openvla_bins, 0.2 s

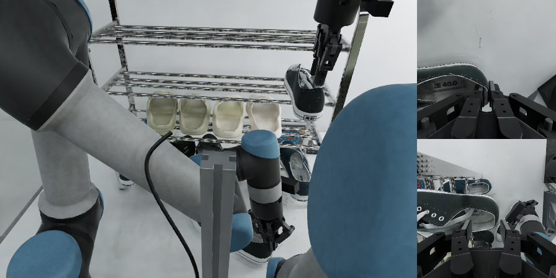R 240 -145 602, -2 78 62, -17 61 -77, 42. L 157 262 694, 17 89 42, 74 16 -65, 7. Camera 693, 0 -82 -57

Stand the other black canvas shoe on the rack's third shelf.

128 128 128 128 128 128 126 128 127 127 128 128 128 0
